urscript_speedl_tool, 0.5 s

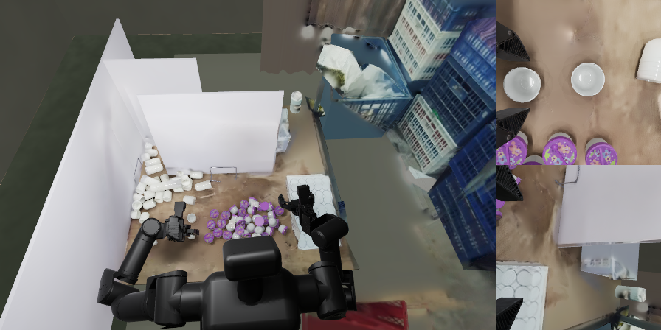R 213 1193 599, -15 57 81, 98 0 19, 108. L -283 1370 457, 11 97 23, 99 -11 -1, 59. Camera 1417, 0 85 53, 100 0 0

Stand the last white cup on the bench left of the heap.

speedl(in_tool([0.000, 0.000, 0.000, 0.00, 0.00, 0.00]), a=5) # right
rq_move(0) # right
speedl(in_tool([0.005, 0.096, -0.058, 0.04, -0.05, -0.07]), a=5) # left
rq_move(111) # left
